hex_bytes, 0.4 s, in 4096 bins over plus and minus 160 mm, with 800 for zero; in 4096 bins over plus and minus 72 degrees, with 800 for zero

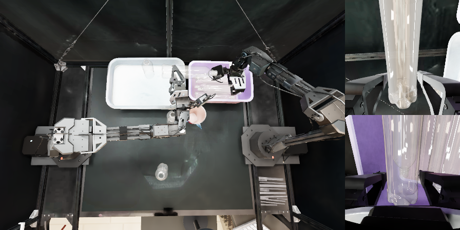R 305 756 265, 5 95 -30, 1 30 95, 50. L 20 579 271, -5 2 100, -5 100 -2, 50. Camera 857, 3 98 18, 100 -3 0

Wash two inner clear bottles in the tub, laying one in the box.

80C7FB7FA7F9801800A138028028097FE7FA7FFA25
